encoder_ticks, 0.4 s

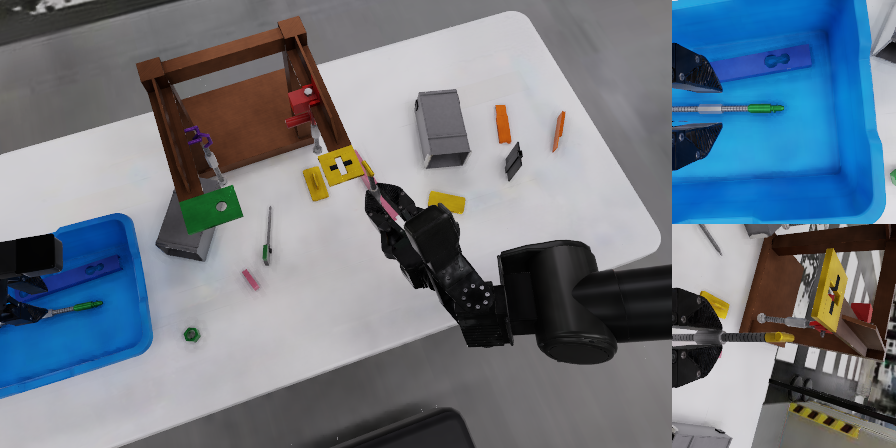R joints -51 -55 98 -116 -62 -3 -57, 479 -136 162, 89 14 -43, 23 -96 16, 13. L joints -53 50 -62 -67 -20 5 -74, 512 403 96, 2 1 -100, -99 13 -2, 27. Camera 227 17 817, 33 -11 -94, -32 -95 0
1464,1421,3165,728,1341,2009,1400,13,1442,2618,1346,1287,1820,2109,1202,27

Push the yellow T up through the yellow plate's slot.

1541,1511,3111,775,1379,1943,1320,0,1442,2618,1346,1287,1820,2109,1202,28
